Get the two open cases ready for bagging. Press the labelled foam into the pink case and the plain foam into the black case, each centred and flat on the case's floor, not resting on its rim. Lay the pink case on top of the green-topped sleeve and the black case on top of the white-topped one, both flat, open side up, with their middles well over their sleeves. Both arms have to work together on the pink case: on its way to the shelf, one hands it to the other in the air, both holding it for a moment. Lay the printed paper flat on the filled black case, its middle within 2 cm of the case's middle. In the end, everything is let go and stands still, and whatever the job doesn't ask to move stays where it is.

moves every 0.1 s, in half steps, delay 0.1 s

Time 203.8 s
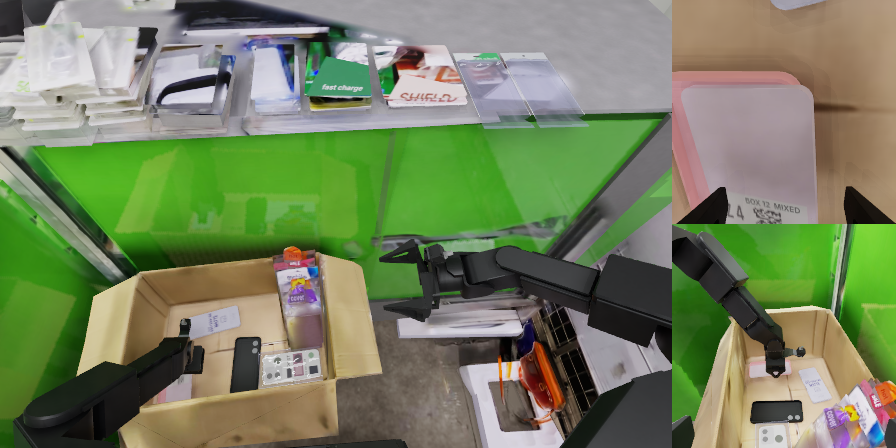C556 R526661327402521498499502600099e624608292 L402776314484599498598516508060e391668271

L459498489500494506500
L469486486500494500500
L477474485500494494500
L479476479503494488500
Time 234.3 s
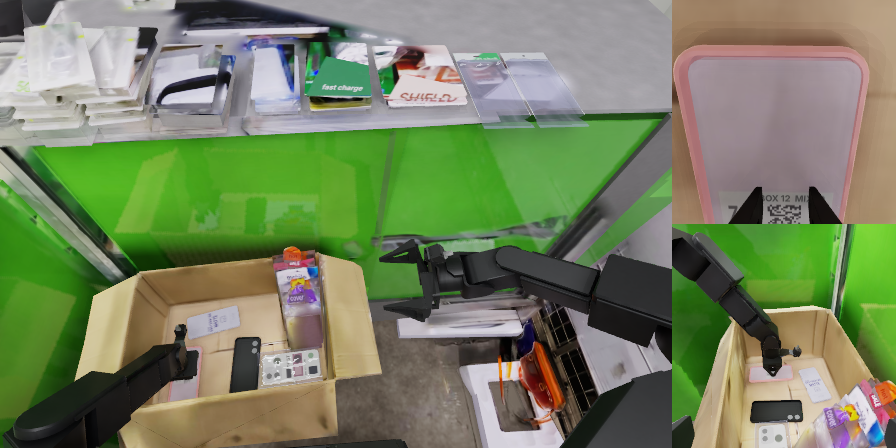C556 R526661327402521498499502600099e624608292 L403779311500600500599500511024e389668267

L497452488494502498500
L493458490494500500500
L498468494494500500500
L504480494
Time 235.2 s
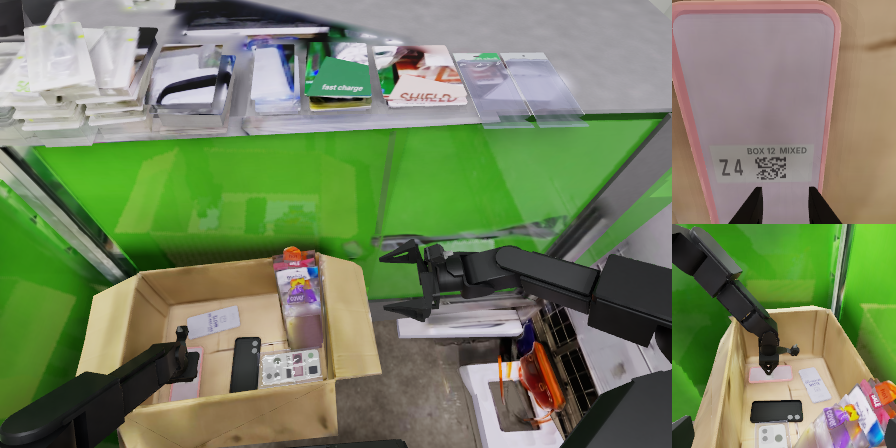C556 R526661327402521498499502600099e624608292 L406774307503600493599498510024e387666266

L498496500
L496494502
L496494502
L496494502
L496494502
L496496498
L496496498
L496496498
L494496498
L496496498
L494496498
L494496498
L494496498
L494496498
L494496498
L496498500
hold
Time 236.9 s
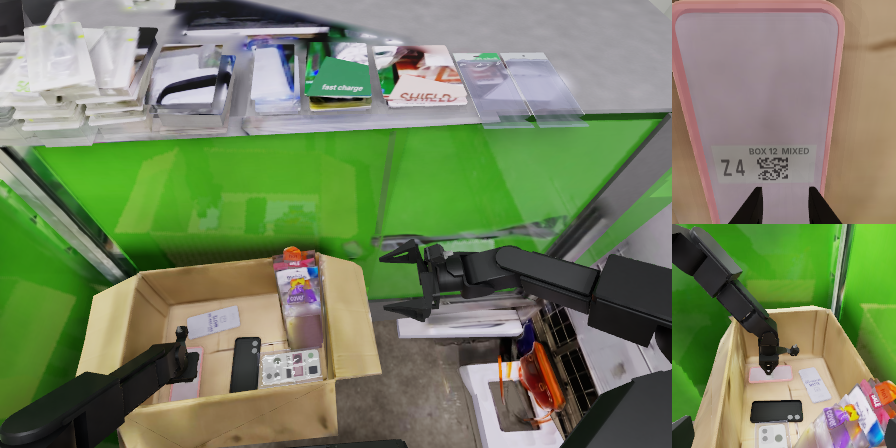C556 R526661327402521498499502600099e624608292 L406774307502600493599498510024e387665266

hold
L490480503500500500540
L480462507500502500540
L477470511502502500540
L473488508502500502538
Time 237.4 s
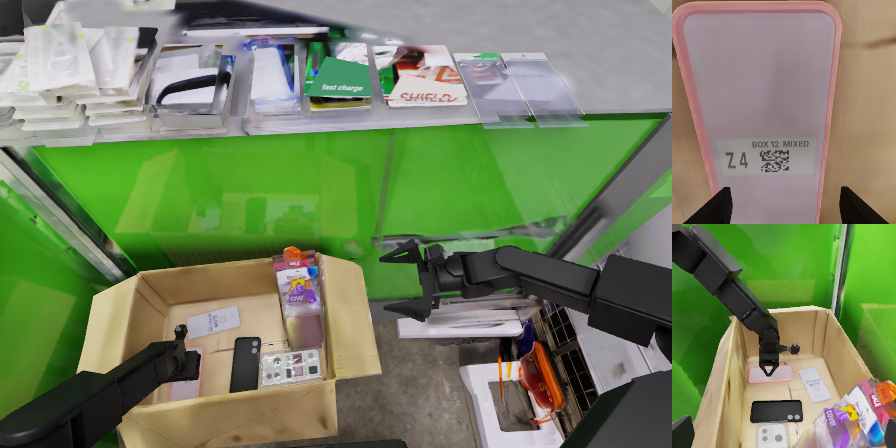C556 R526661327402521498499502600099e624608292 L405772308503600493600498510063e386664265

L488506499500500502527
L490512499500500504512
L490516497
L490516497
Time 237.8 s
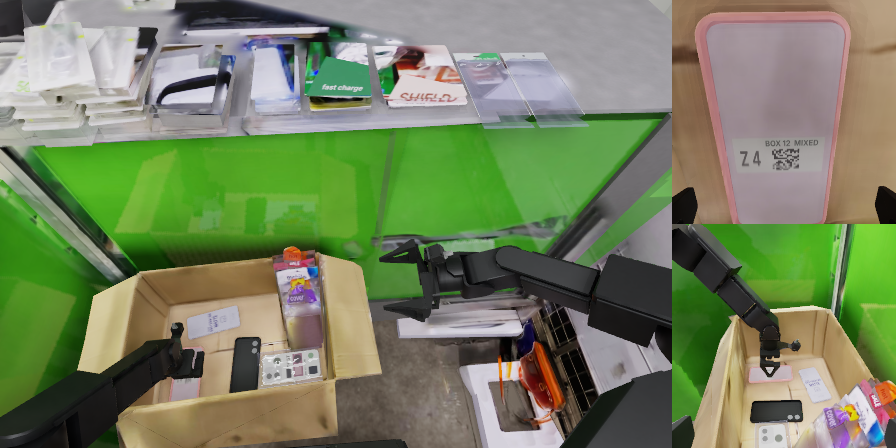C556 R526661327402521498499502600099e624608292 L403771308503600494599498510095e386663265

L498516498
L502514496
L502510496
L498508498
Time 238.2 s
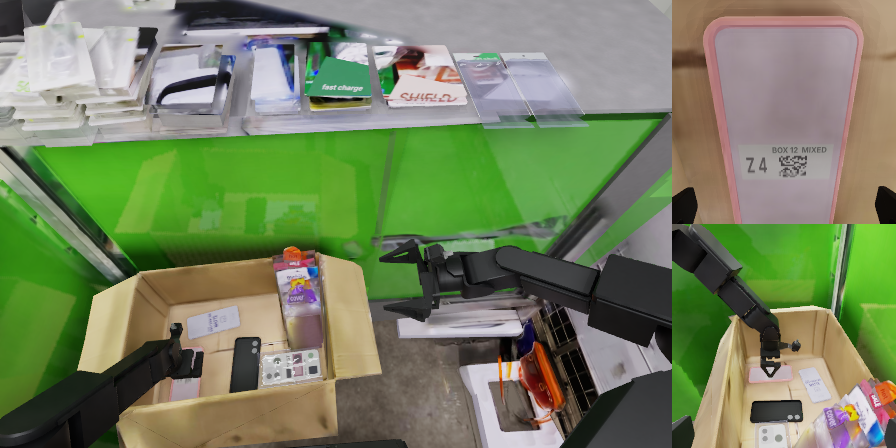C556 R526661327402521498499502600099e624608292 L402772308502600494599498510095e386664265

L498508496
L498508496
L498508496
L498508496
L500508496
L500506498
hold
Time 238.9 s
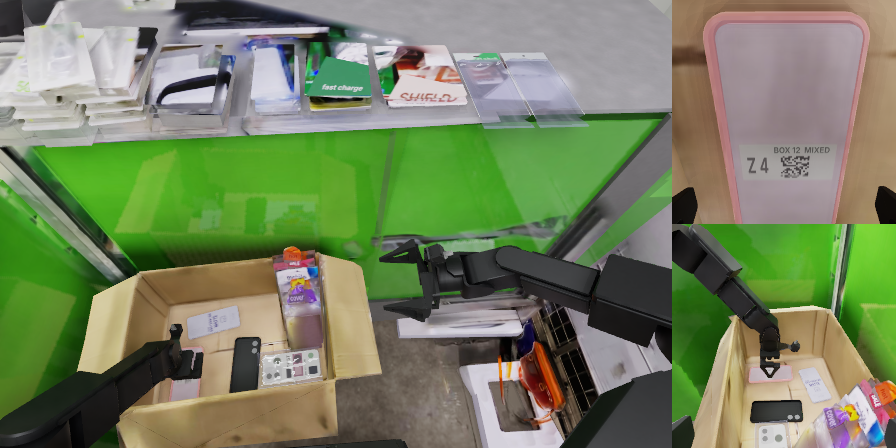C556 R526661327402521498499502600099e624608292 L402773308502600493599499510095e386664265

hold
hold
L504514496
L511522491
L511520489
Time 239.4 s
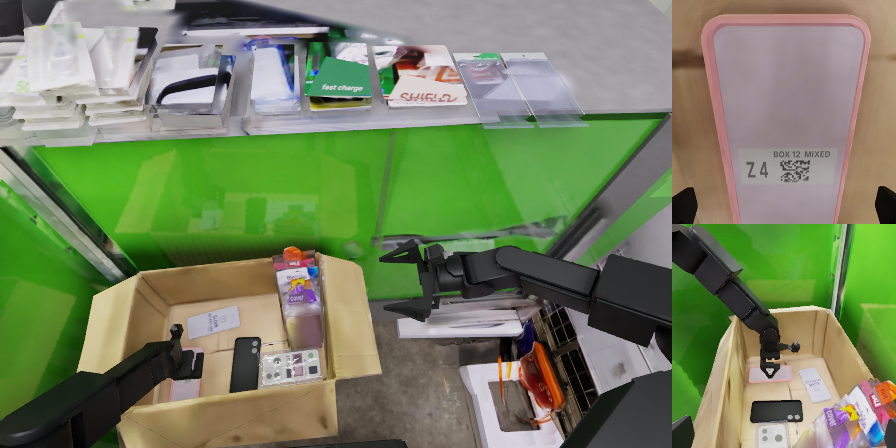C556 R526661327402521498499502600099e624608292 L403775307502600494600499510095e387665266

L504516494
L498516500
L496518502
L500518500
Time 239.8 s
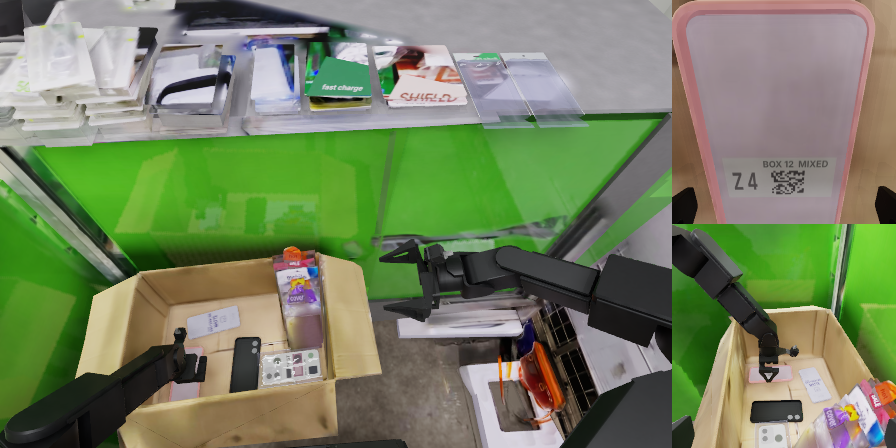C556 R526661327402521498499502600099e624608292 L404778307502600493600499509095e388667266

L498516500
L496516500
L496512498
L498506500
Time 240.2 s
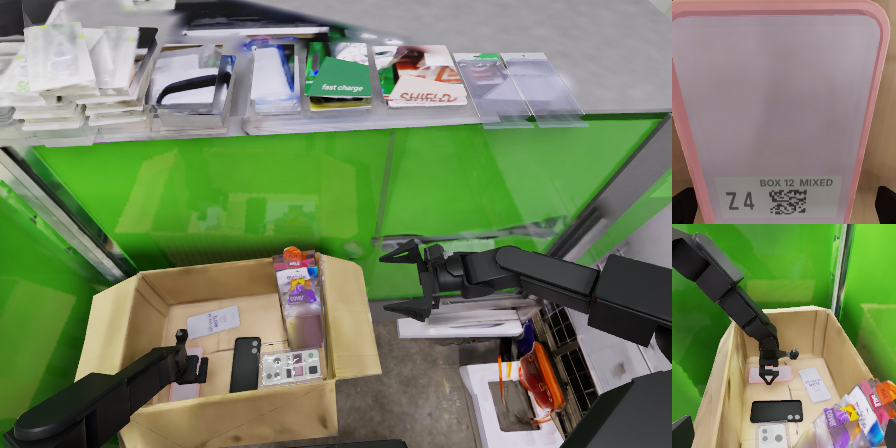C556 R526661327402521498499502600099e624608292 L403781307502600493600499509095e389669267

hold
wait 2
L502502500500502500494
L500502500500502500494
L500500500500502500488
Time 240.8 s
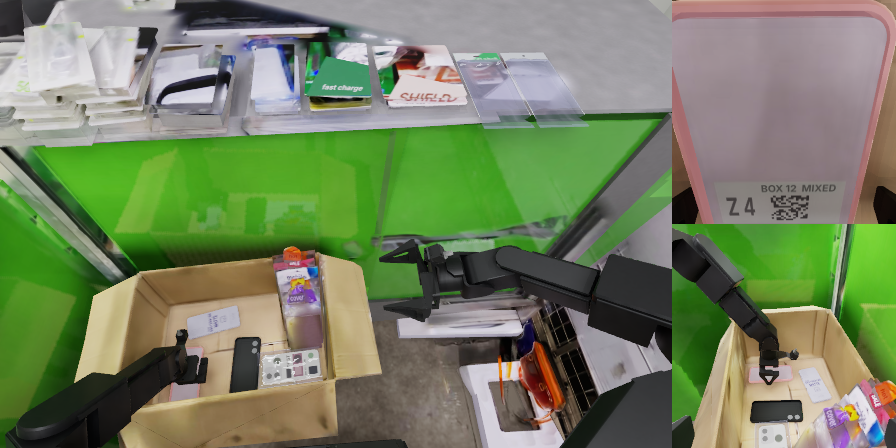C556 R526661327402521498499502600099e624608292 L404781307502600493600499509089e390670267

L498500500500500500488
L498500500500500500488
L498498500500500500488
L498500500500500500494
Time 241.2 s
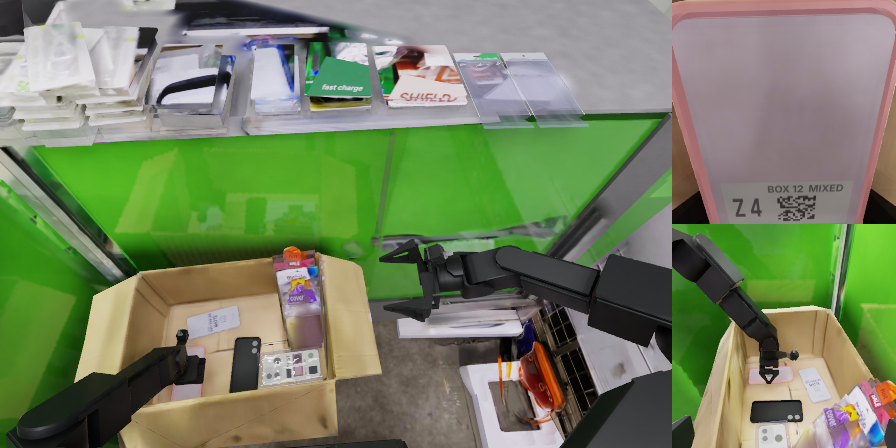C556 R526661327402521498499502600099e624608292 L404781307502600493600499509077e390670267

L498500500500500500494
L501474510500500500494
L505448520500500500504
L514418531502504500500
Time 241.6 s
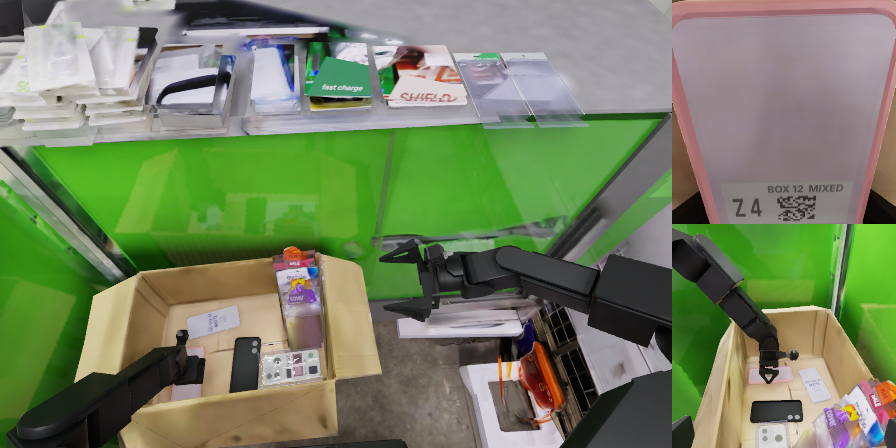C556 R526661327402521498499502600099e624608292 L404781306502600492600499509077e389669267

L521394545506506498500
L522382539506512498500
L528382530504520496500
L541378525504528496500
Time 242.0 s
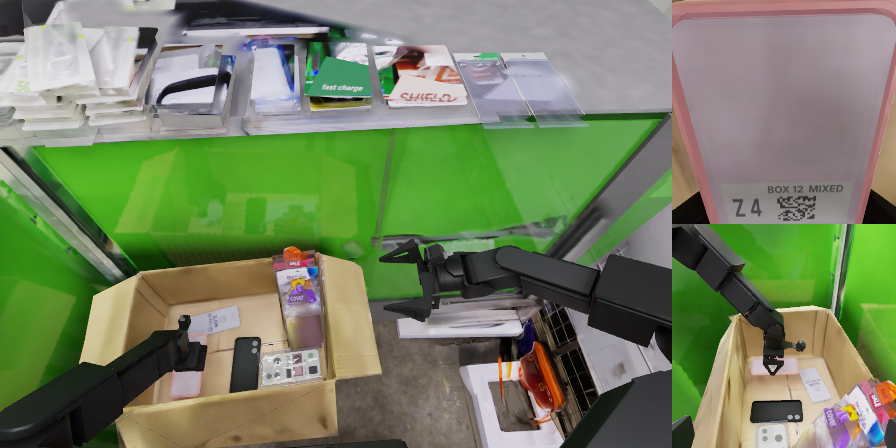C556 R526661327402521498499502600099e624608292 L408764312501600491600499504077e386660267

L541376521506532498500
L545374515504532496500
L543376515504530498500
L543376517506530498500
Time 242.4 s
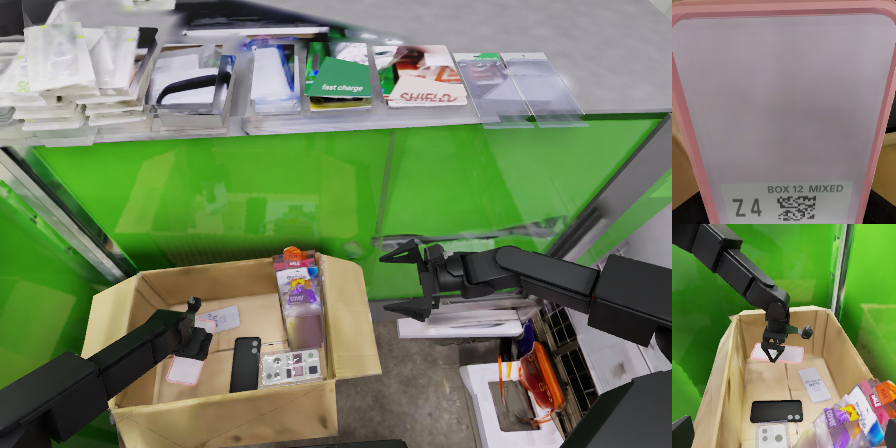C556 R526661327402521498499502600099e624608292 L415742316500600491599499484077e383649266

L545378515506532498500
L547378515506532498500
L551380515506534498500
L559384516506536498500
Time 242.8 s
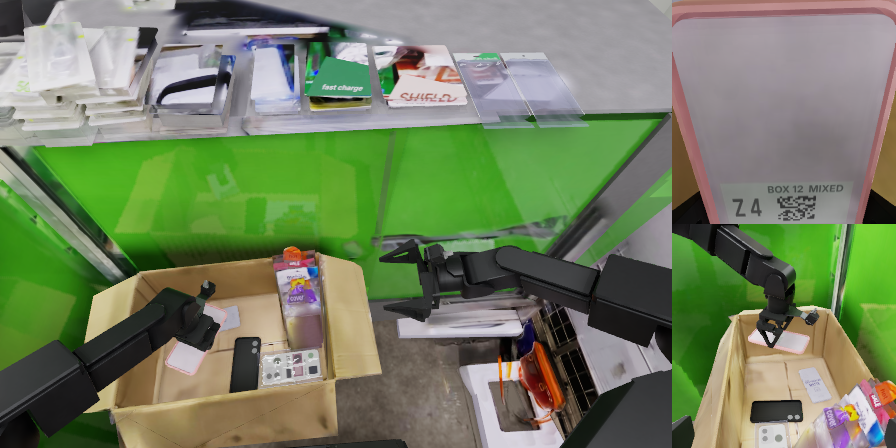C556 R526661327402521498499502600099e624608292 L424722317498599490593498463077e382640266

L569386520508538499500e513440523
L581394521508540497500e522434535
L593402516504546498500
L596420506502544498500
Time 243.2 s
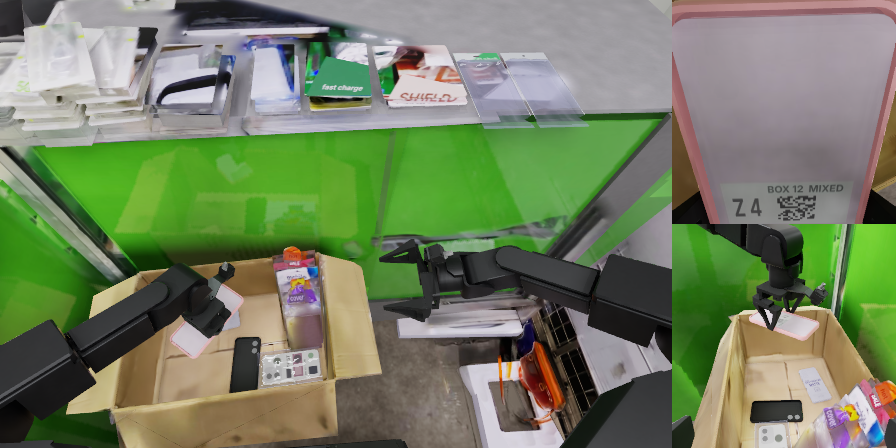C556 R526661327402521498499502600099e624608292 L435701321496600494581499442077e385630270

L594426506502542498500
L596426508504544498500e551430553
L599422514506542498500e561418554
L590424510506542504500
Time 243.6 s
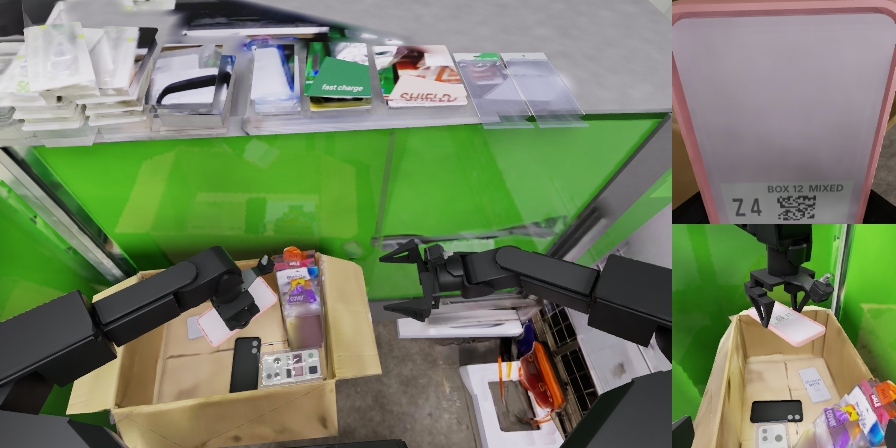C556 R526661327402521498499502600099e624608292 L455687324495600495559499419077e394621282

L590434504502542500500
L590434508502540498500e568434540
L591426516504538498500e576418535
L577426523508534503500
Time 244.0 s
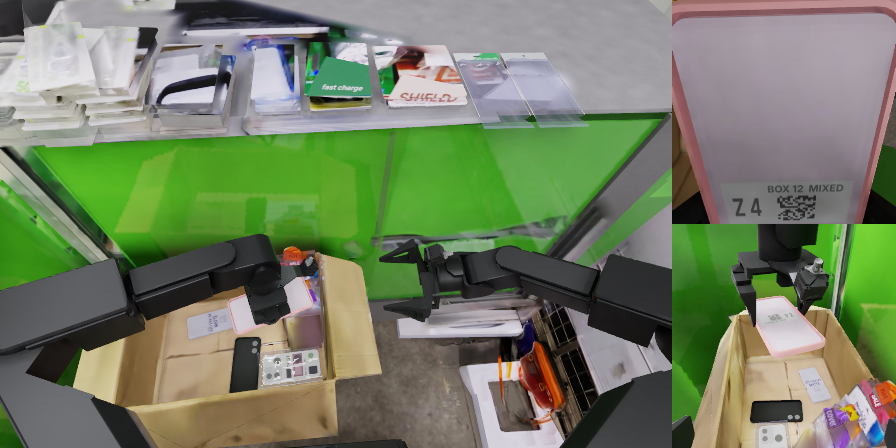C556 R526661327402521498499502600099e624608292 L472678323495600495535497406077e405611290

L569442516504530500500
L561448514502524498500e563442514
L561448514504522498500e566434508
L543450517508518504500
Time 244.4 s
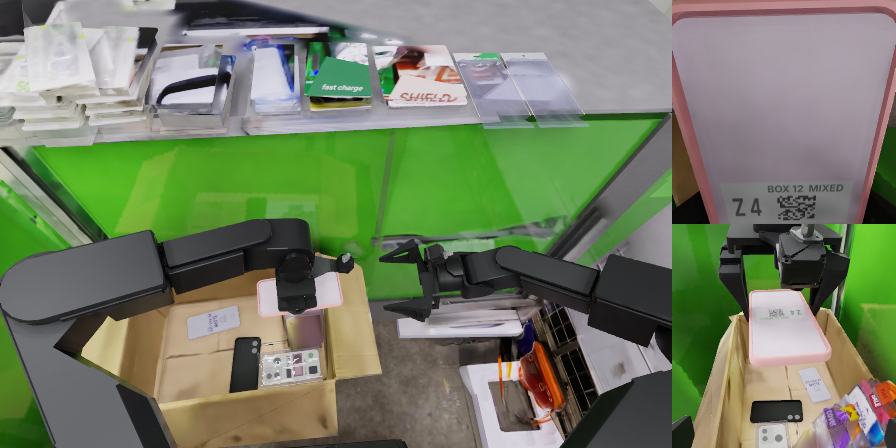C556 R526661327402521498499502600099e624608292 L486668325495600496513497401077e419601295

L537462510502516500500
L528472508502512500500e540456495
L524476508502508498500e543446489
L505476508504502504500
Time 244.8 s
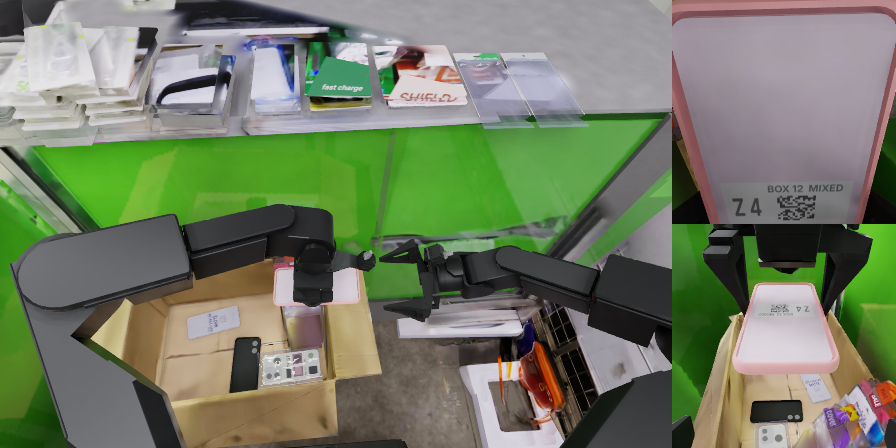C556 R526661327402521498499502600099e624608292 L494663326495600498501498400077e427594296

L500484506
L498492504
L498492500
L500492500
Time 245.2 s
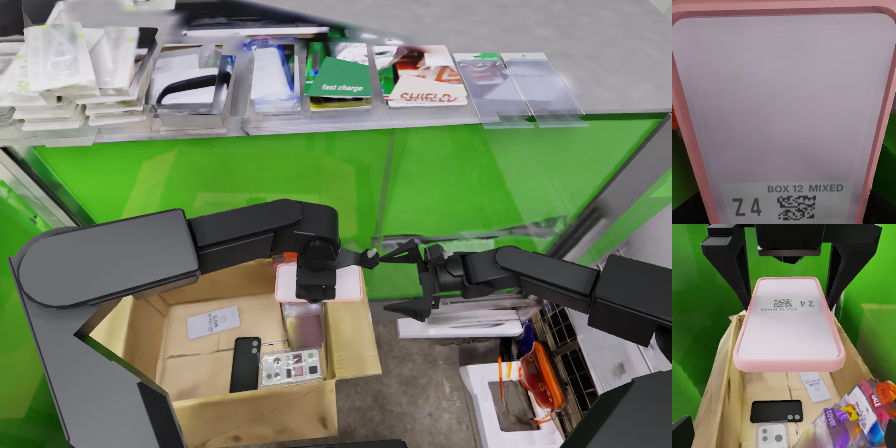C556 R526661327402521498499502600099e624608292 L494662327494600499501499400077e431589295

L500492500
L500492500
L500492500
L500492500
L498494500
L500494500
L498496500
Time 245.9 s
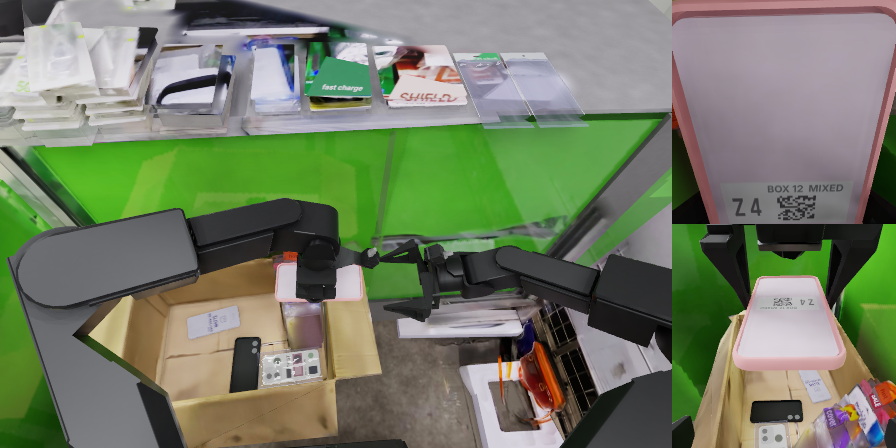C556 R526661327402521498499502600099e624608292 L495661327494600499501499400077e431589295

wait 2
R482500501502500498500
R462500504502502494500
R446502499503498492500
R447498489500494496500
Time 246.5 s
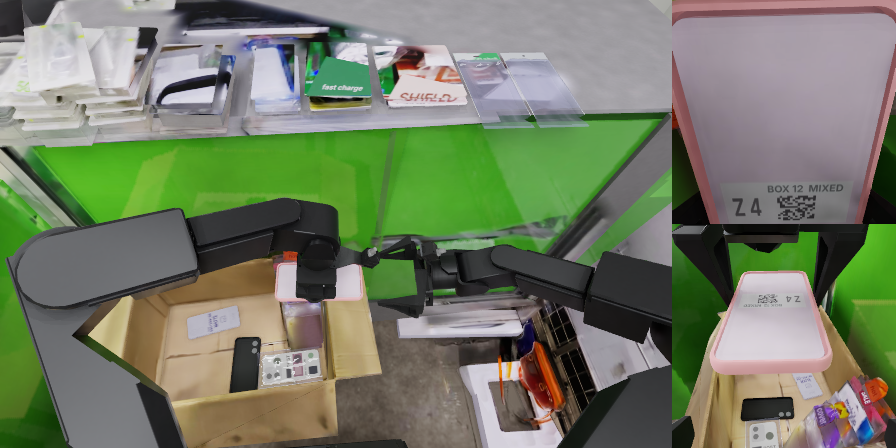C556 R523662330403524502502500600099e622607294 L495661327494600499501499400077e431589295

R465494490
R472494492
R474496494e475484512
R471498490e471484514
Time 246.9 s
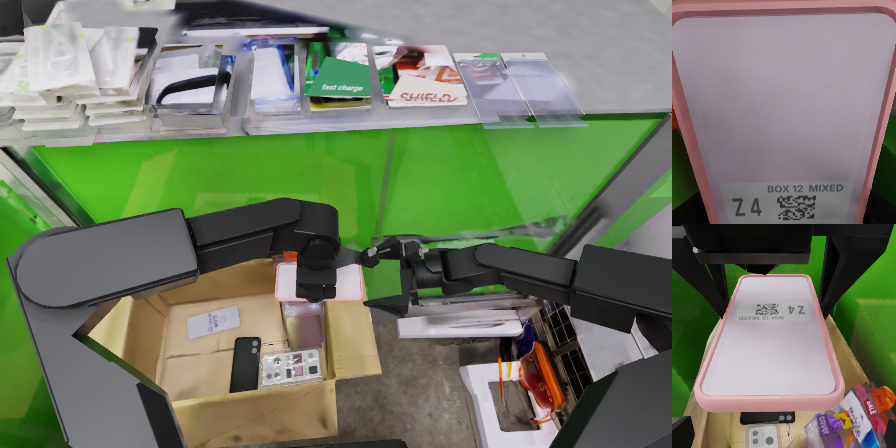C556 R517662330403525501501500600099e617606298 L495661327494600499501499400077e431589295

R479502489
R485502491
R486502493
R481504491
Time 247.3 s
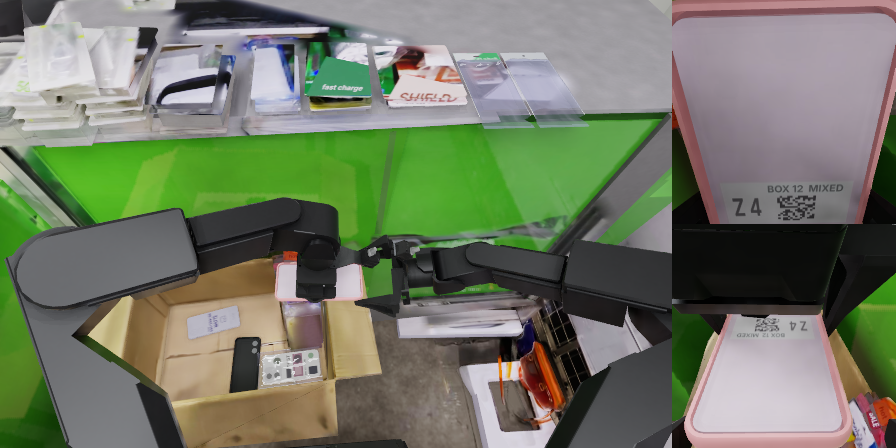C556 R513662329403525501501499600099e613604299 L495661327494600499501499400077e431589295

R481502491
R485502491
R491502491e488490503
R495504492e490492503
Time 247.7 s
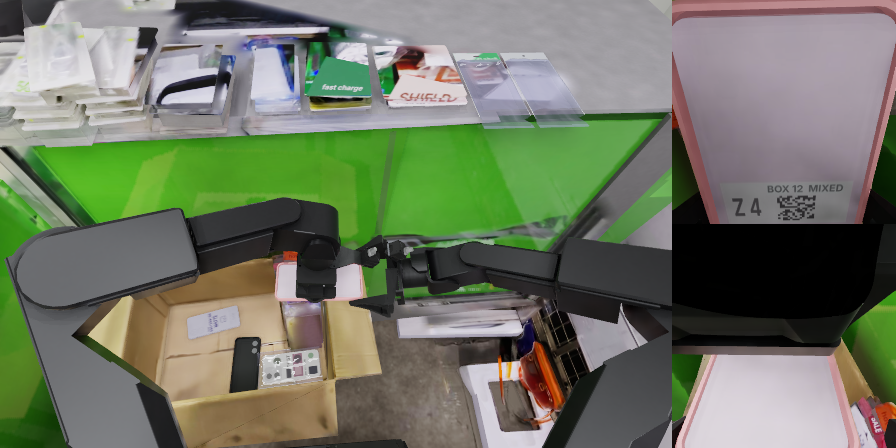C556 R511662329403524500500499600099e611603301 L495661327494600499501499400077e431589295

R497504492
R498500494
R498500494
R498500494
R498500494
R498500494
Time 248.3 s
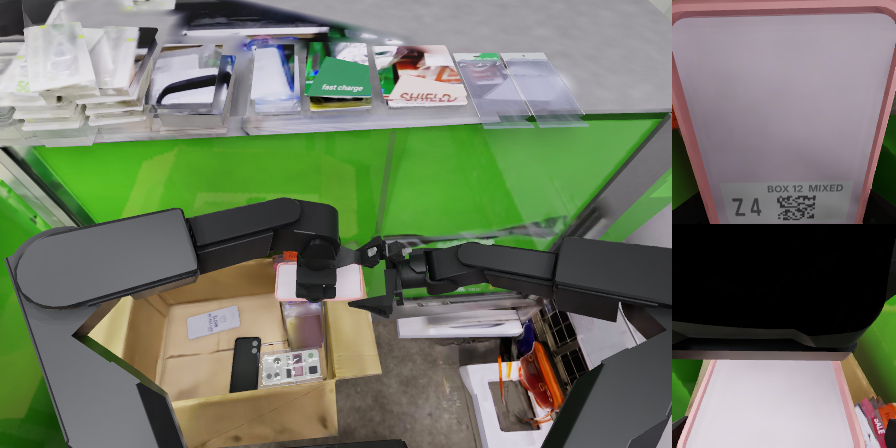C556 R510662329403525500500500600099e610603301 L495661327494600499501499400077e431589295

R498500496
hold
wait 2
R500500500500500498494
R500500500500500498494
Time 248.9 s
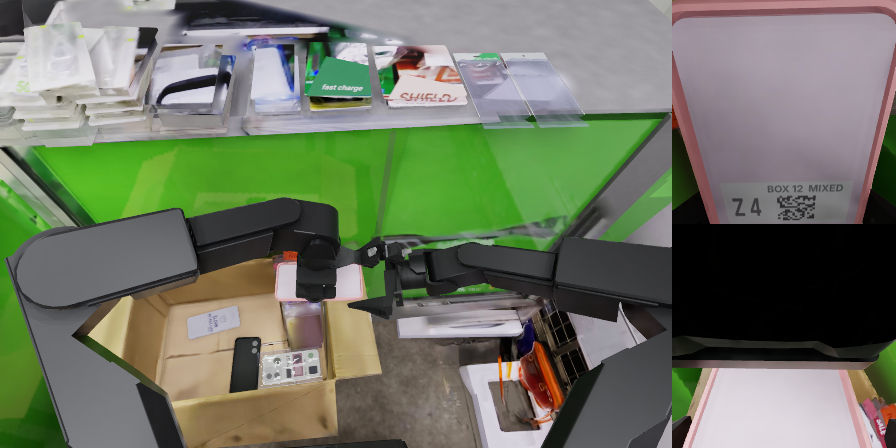C556 R510662328403525500500500600097e610602301 L495661327494600499501499400077e431589295

R500500498500500500488
R500502498500500500488
R500502498500500500488
R502502504500502500488
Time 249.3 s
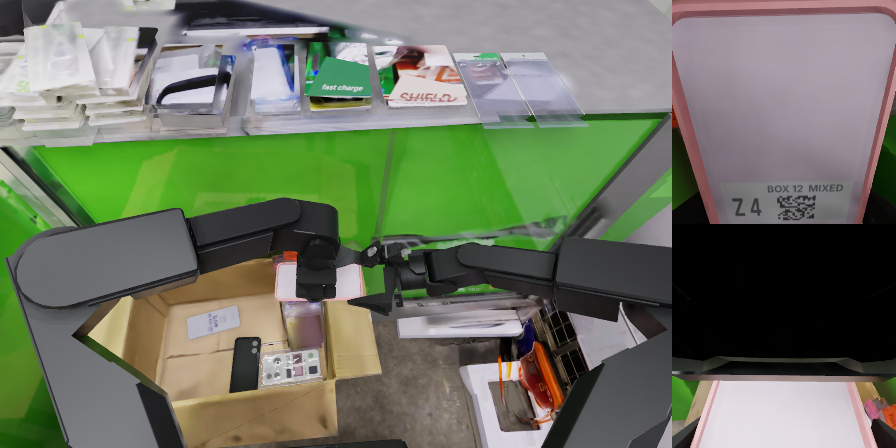C556 R510662328403525499499500600081e610602301 L494661327494600499501499400077e431589295

R502502506500502500488
R502502506502502500488
R503502508502502500494
R503502508500502500494
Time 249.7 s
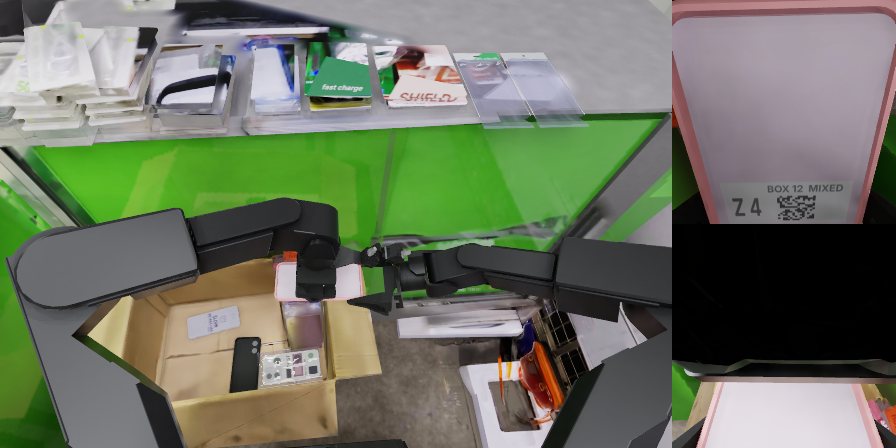C556 R510662327403525499499500600077e610602301 L494661327494600499501499400077e431589295

R503502508500502500494
R504502506502502500504
R502502506
R503502508
R503502508
R503502508
R503502508
R503502508
R503502508
R502502506
R502502504
R502500504
R502500504
R502500504
R502502504
R502502504
hold
hold
R500500504
hold
hold
R502500504
R502500504
R502500504
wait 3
L500500500500500500514
L500500500500500500513
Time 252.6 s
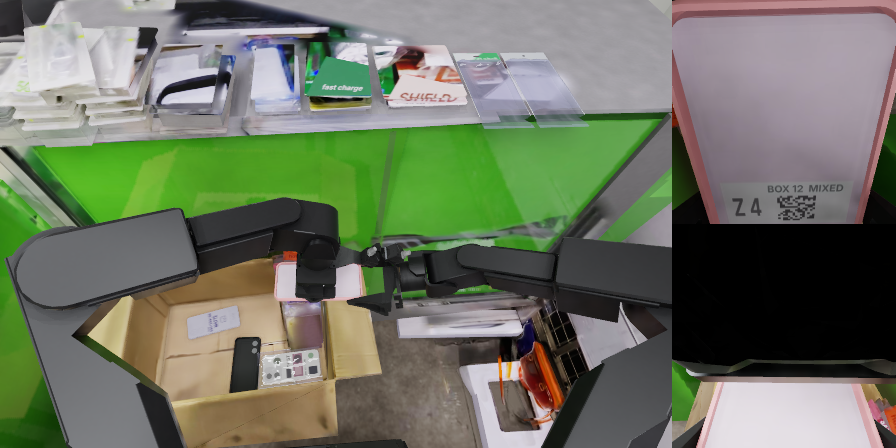C556 R510662327403525499499499600077e610602301 L494661327494600499501499400080e431589295

L500500500500502500509
R498500496
R498500496
hold
